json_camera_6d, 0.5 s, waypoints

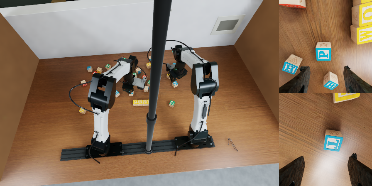R 238 -91 1020, 0 50 87, 86 -44 26, 52. L -62 -25 996, 2 51 86, -13 86 -50, 51. Camera 920, -2 -51 -86
{"right": {"position": [0.238, -0.091, 1.020], "rotation": [-0.510, -0.746, 0.429, 0.860, -0.440, 0.256], "gripper": 0.052}, "left": {"position": [-0.062, -0.025, 0.996], "rotation": [0.992, 0.099, -0.083, -0.128, 0.856, -0.501], "gripper": 0.051}}

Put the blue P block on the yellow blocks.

{"right": {"position": [0.243, -0.087, 1.022], "rotation": [-0.503, -0.740, 0.446, 0.864, -0.442, 0.240], "gripper": 0.052}, "left": {"position": [-0.062, -0.026, 0.995], "rotation": [0.992, 0.099, -0.084, -0.128, 0.858, -0.497], "gripper": 0.052}}
